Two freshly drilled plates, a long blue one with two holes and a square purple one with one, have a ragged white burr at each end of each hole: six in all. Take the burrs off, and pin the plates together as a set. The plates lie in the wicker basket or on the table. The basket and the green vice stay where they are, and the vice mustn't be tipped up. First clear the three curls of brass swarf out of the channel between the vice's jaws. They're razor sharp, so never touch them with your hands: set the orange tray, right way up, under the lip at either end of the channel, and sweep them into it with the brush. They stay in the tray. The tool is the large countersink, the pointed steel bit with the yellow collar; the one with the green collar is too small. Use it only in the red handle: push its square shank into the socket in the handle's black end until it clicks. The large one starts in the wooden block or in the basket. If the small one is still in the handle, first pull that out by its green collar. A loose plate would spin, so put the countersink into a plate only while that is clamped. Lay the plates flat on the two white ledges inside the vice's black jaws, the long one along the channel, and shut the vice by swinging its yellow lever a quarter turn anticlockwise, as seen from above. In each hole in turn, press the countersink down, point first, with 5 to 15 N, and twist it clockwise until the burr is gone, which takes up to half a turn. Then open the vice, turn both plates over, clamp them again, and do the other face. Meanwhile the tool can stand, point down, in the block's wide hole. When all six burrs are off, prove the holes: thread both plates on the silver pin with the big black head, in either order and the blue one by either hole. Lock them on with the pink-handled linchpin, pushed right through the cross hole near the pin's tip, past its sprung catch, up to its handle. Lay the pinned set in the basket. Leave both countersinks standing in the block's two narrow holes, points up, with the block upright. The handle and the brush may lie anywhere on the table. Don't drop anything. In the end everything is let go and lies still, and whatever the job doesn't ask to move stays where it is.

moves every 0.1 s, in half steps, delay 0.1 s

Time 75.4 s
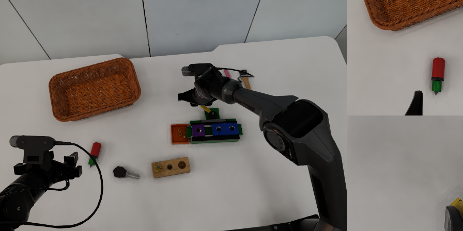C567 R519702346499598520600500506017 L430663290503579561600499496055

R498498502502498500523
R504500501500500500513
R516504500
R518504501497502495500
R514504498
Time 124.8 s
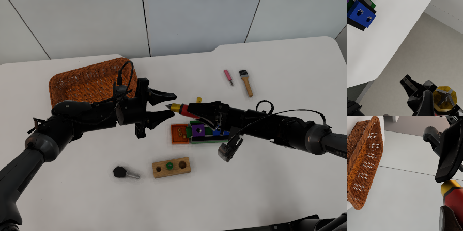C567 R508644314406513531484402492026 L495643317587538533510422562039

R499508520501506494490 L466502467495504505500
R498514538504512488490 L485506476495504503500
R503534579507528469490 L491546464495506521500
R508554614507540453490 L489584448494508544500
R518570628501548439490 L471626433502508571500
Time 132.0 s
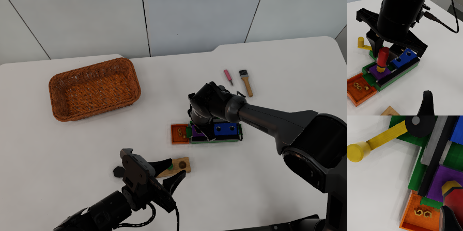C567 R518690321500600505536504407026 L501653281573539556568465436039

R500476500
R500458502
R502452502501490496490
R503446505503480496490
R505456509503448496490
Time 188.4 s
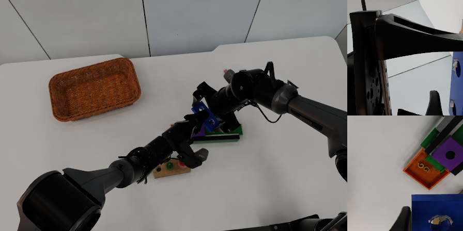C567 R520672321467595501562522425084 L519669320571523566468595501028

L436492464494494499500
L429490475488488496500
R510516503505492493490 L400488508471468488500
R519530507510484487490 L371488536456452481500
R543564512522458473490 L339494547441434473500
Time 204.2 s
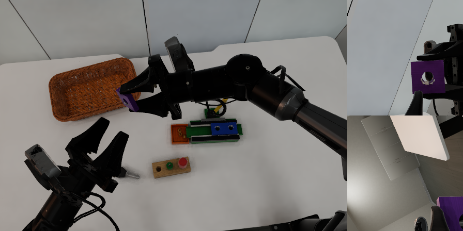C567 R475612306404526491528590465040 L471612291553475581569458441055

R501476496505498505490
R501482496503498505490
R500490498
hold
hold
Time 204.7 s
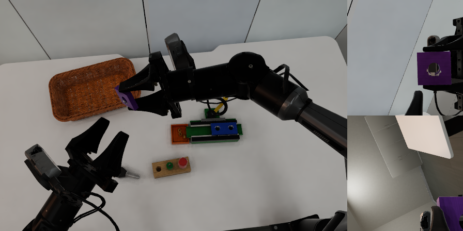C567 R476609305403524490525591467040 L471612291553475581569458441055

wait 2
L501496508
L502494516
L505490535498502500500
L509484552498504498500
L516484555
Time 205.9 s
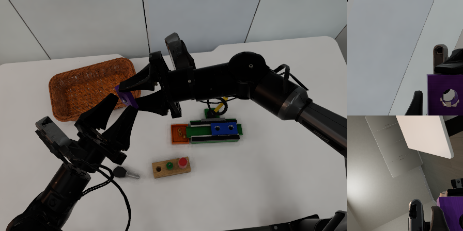C567 R476609305403523490525591467040 L476608302554474580568457440055

L506502515
L504504511
L503504510
L503504510
L503504510
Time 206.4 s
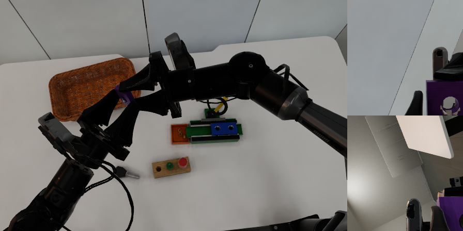C567 R476609305403523490525591467040 L477607304554474580568457440055

L501506508
L499506504498500502460
L500502502500502500460
L500500502500502500460
L502500500500502500461
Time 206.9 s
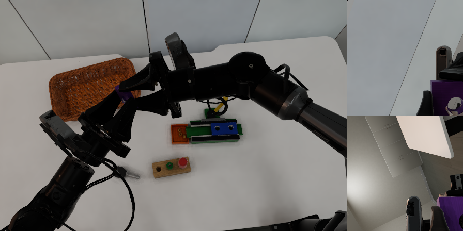C567 R476609305403523490525591467040 L477608305554475580568457441040

L502500498500502500461
L500500498500500500461
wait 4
R500500500500500500517
R500502500500500500517
R500502500500500500515
hold
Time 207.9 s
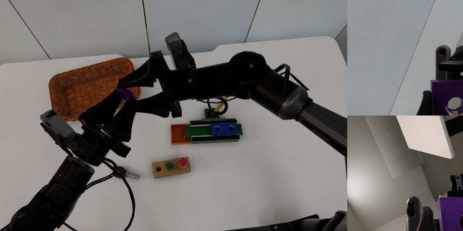C567 R476609305403523490525591467054 L477608305554475580568457440040

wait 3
R508500501
R514498502
R536494503
R558488504
R572494508505502495500
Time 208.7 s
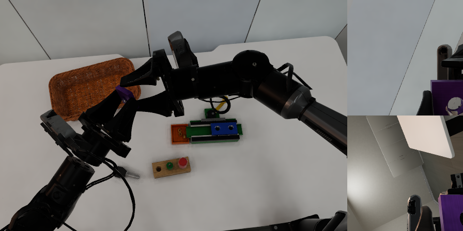C567 R478608306403523490524591467055 L477608305554475580568457441040

R573504511507504491500
R580544522521512479500 L512510512494504501490
R588578535531518466500 L525520522487506504490
R605608546543522454500 L556552549468510510490
R617620554552526447500 L585580569455514518490
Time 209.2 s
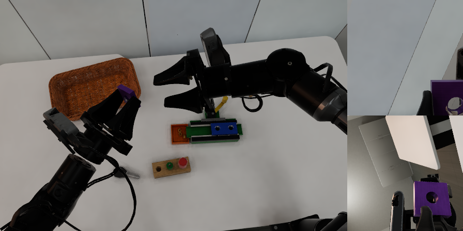C567 R494613309406533498532591476055 L478610307555480581568455442040

R632622552555522443500 L604610576444514522490
R639618545555518441500 L608626574439514528490
R647612534556514437500 L608638562439510531490
R650608526556510435500 L601644555439506533490
R655600517555504431500 L595652542442502538490
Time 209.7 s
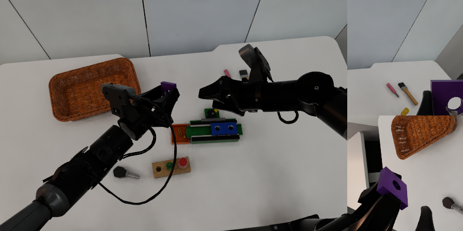C567 R520636317425562525564577501055 L498634321561521576572446457040

R658596509553500429500 L588658535444496540490
R662590495551494427500 L577664523447490547490
R664586488552488423500 L571668514450486551490
R651576478547482424500 L554670502453478556490
R640568472543480425500 L543672494459472561490
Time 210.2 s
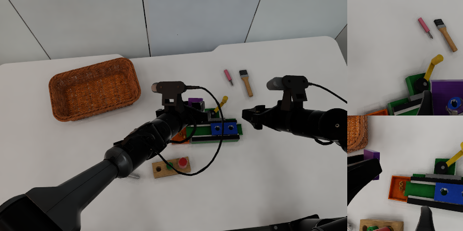C567 R554657314461578548592530526055 L516671327540570559591461483040

R600546478532484444500 L525656483469468562490
R567528486522488461500 L511640477479466564490
R535510497513494480500 L501594480489474547490
R518502501510498489500 L496554487495482532490
R512500502507500495500 L494518497500492516490
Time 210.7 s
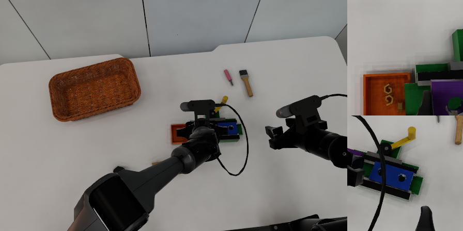C567 R566663311475580555593503537055 L520699321501587550600496505040

R510500501505502497500 L495500505503496507490
R508500501 L497496506
R508500503 L499496506
R506500503 L499498504
R504500501 L497498504
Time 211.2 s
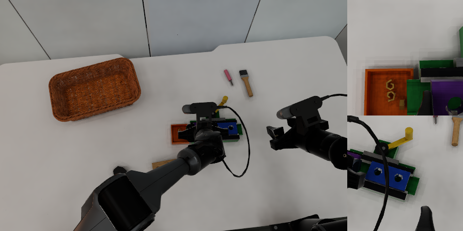C567 R567663311476579556593501538055 L519699322499586550600498506040

L497498504
hold
hold
hold
hold
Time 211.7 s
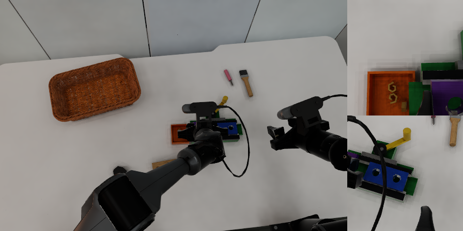C567 R568663311477579557593501537055 L519699322498586551600499506040

L500504500
L500508500498498500490
L498514500
L498520500496498499490
L500522498
L502520498
L504512499
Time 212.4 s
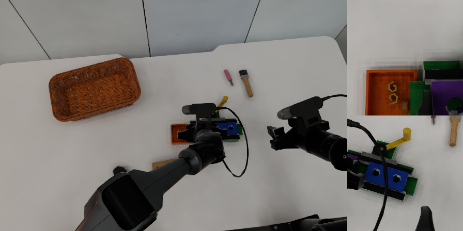C567 R568663311477579557593501537055 L518702322497587550600500507040

L504506499
L505502497
L507500495
L507500493
L505502495
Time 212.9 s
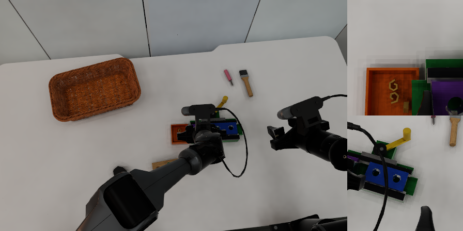C567 R568663311477579557593501537055 L518703322496587550600500508040

L503502496496502497490
L503502496492502499490
L502504498486502498490
L502506500480502497490
L498510500476500499490
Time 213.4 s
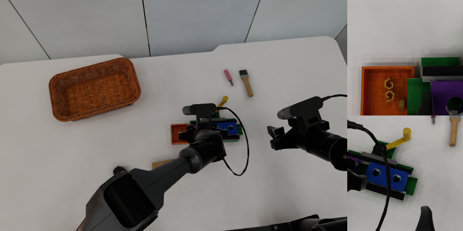C567 R568663311477579557593501537055 L520703322498589545600499507040

L494510499474500500490
L494508497480502499490
L496506497486502500490
L498504498492502499490
L500504498
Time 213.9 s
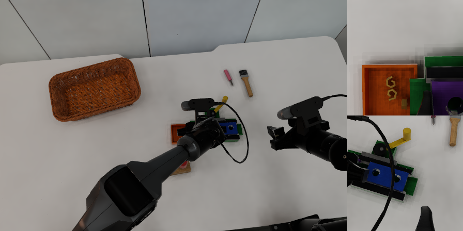C567 R568663311477579557593501537055 L519704322498594535600499508040

hold
hold
hold
hold
hold
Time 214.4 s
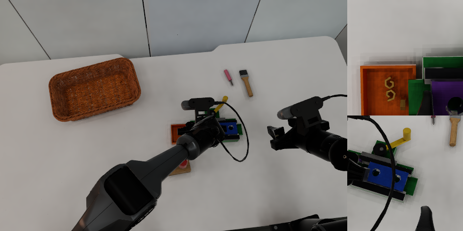C567 R568663311477579557593501537055 L519704322498594534600499507040

hold
L500502498500500500517
L498502498500500500517
L498502498500500500515
hold
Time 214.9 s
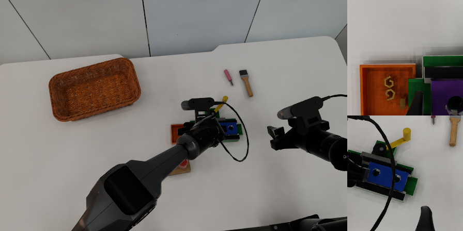C567 R568663311477579557593501537055 L519704322498594533600499507055

hold
hold
hold
R492500513496500501485 L502490500
R484500524492502503485 L504482499
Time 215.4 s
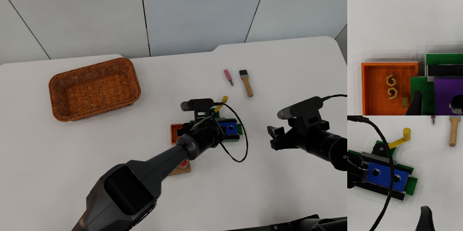C567 R568663311477579557593501537049 L518705321498594533600500507055

R464508555477504505491 L505460491
R444516579467508507500 L507436483502500502500
R430534593459512504500 L492422483502502502500
R426548594456516500500 L482420483500502500500
R428568593457522492500 L441418500499506496500
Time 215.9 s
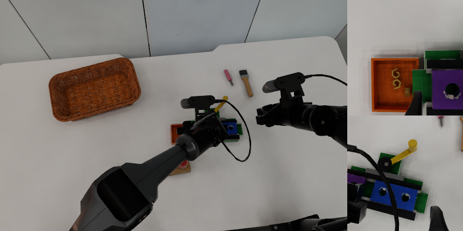C567 R560666325478587544595509530041 L518696320497594534600500507055

R430580589458526486500 L405420514497508493500
R436588576464528481500 L365418523497510492500
R444592567471528480500 L349414526502510488500
R462570541480522483500 L343416511508512487500
R476548523488514488500 L344418500512512488500
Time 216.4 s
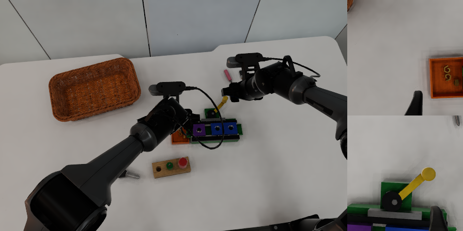C567 R547682342493597525599505510041 L494680321503595531600496503055

R489522508493506493500 L345426481516510488500
R492508503495502495500 L345432469520510491500
R494504499 L348442449523508493500
R494504497 L347450439527506496500
R495504495 L354462422530504500500
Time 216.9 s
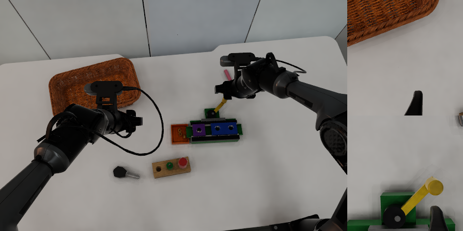C567 R545686345497598522600501505041 L460666314510591539599490497055

R495504495 L359472413534502505500
R496502497 L376486407535498511500
L390496407532496515500
L427500435526496514500
L455498461519498511500
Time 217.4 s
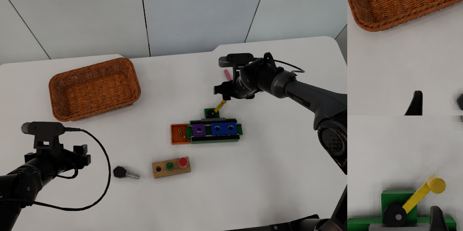C567 R545687344498598520600501506041 L433664293506583555600496496055

L481494489511498506500
L492490503508498503500
L495490507506498501500
L495492507506498501500
L497492508
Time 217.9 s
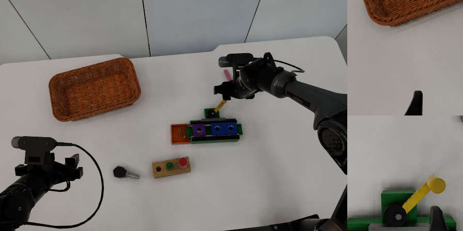C567 R545687344498598520600501506041 L430664289503581559600499496055

L497492508
L497494506
L499496504
hold
hold
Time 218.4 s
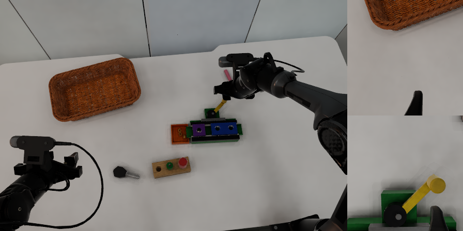C567 R545687344498598520600501506041 L430663290503579561600499497055

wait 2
R495508503
R491514505
R484532512
R479546517
R481552519
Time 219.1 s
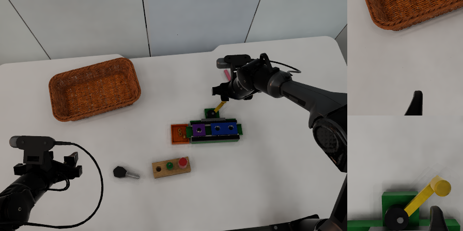C567 R543690345499598519600500506041 L429663290502579561600499497055

R485550520
R491544521
R493538521506500503500
R495526518506502503500
R498516514506502503500
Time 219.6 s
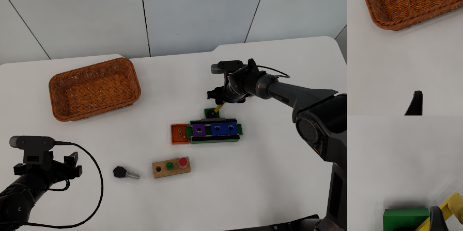C567 R542700347500598518600499507040 L429663290502579561600499497055

R500506512506502503500
R501500510
R501498508
R501498508
R501498506
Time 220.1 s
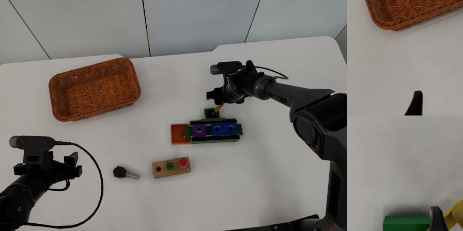C567 R541702348499598520600499507040 L429663290502579561600499497055

R501498506
R501500506502502502476
R502500502500500502476
R502500500500500500487
hold
hold
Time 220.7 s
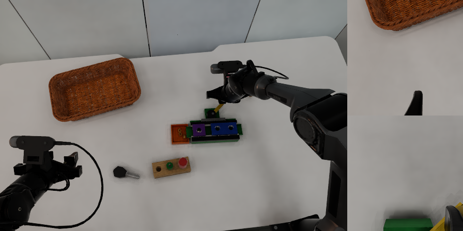C567 R541702348499598521600500506017 L429663290502579561600499497055

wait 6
R495500503
R491500505
R478498513
R469498520
R457498518
R450498513
R445498506
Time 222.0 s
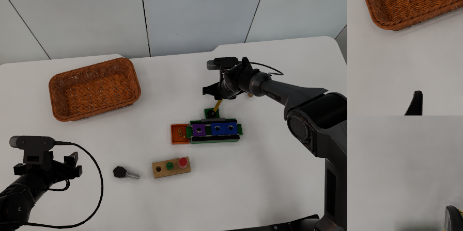C567 R537702352499598522600500506017 L429663290502579561600499497055

R443498500
R445498492
R445498486
R449500478
R453500475
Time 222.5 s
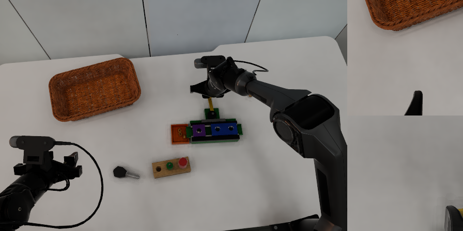C567 R528702353499598521600500505017 L429663290502579561600499497055

R454498471
R452498467498496502500
R456498467
R460498468
R468498471
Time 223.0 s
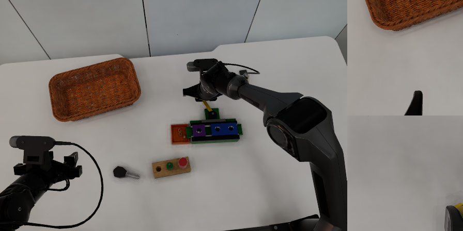C567 R523702350499598521600500505017 L429663290502579561600499497055

R475500474
R481500479
R482498483
R484496488
R485496490
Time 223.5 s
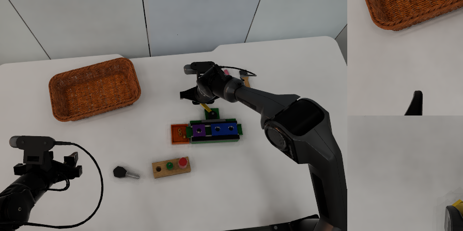C567 R521702348499598521600500505017 L429663290502579561600499497055

R487496490
R489496492
R492496497
R496496499
R498496502
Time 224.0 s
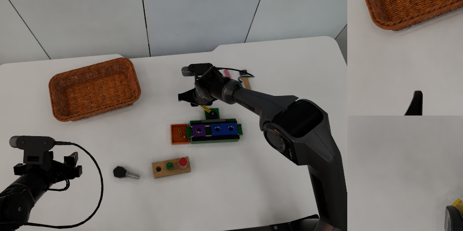C567 R519702346499598520600500507017 L429663290502579561600499497055

R499496504
R499498504
R500498502
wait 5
R500498502502500500523
R500498502500500500523
R504500503500502500513
R510506501
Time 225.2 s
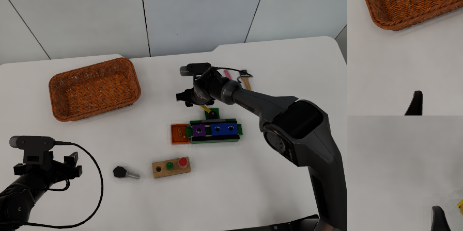C567 R517701346497598521600501508039 L429663290502579561600499497055

R512506504
R510506503
R508504501
R508494501
R506484499
R498462486497490495500
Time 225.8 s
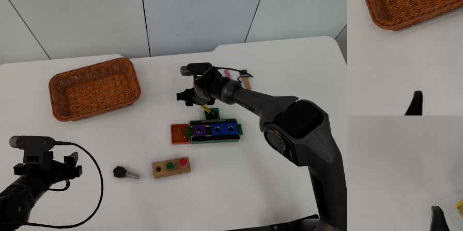C567 R518701346497598521600501507039 L429663290502579561600499497055

R492440473497480493500
R473438433494454489508
R455444396490432486508
R450460359486410484505
R452470341482400483500
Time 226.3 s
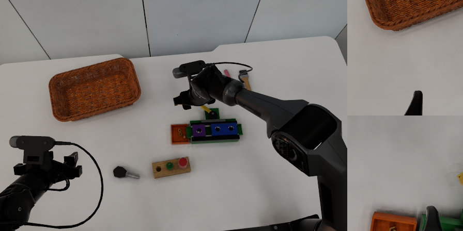C567 R512689335497598518593497536047 L429663290502579561600499497055

R465474335482396483500
R473474336482396483500
R484476344484400486500
R493478353484406488500
R502484391487432492500
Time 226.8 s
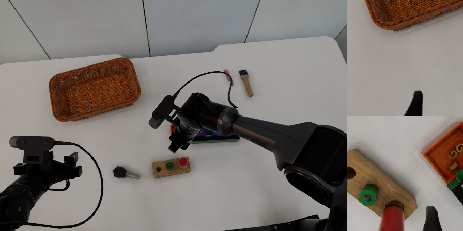C567 R506683305497600505548497588047 L429663290502579561600499497055

R507490426489454494500
R508496461493476495500
R507500479495490495500
R508502485497494495500
R506502487
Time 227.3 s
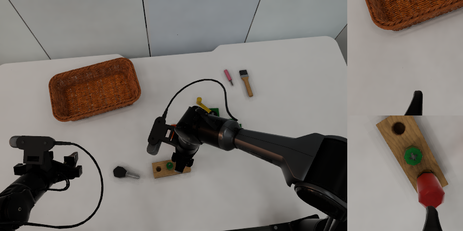C567 R506682297498600501531499595047 L429663290502579561600499497055

R506502487
R506502487
R506502489
R503500492
hold
